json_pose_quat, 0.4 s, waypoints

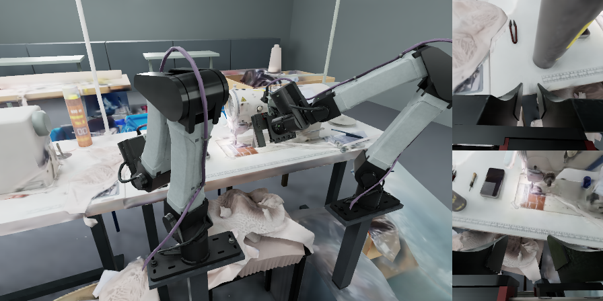R 275 -69 125, 87 12 -49, 15 -99 2, 86. L 300 298 40, 90 -19 -40, -19 -98 3, 30. Camera -394 322 480, 83 -31 -46, -35 -94 0
{"right": {"position": [0.275, -0.069, 0.125], "rotation": [0.030, -0.860, -0.069, -0.506], "gripper": 0.086}, "left": {"position": [0.300, 0.298, 0.040], "rotation": [0.067, 0.833, -0.071, 0.545], "gripper": 0.030}}

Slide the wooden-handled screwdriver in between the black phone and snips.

{"right": {"rotation": [0.030, -0.860, -0.069, -0.505], "gripper": 0.087}, "left": {"position": [0.309, 0.278, 0.041], "rotation": [0.086, 0.802, -0.103, 0.582]}}
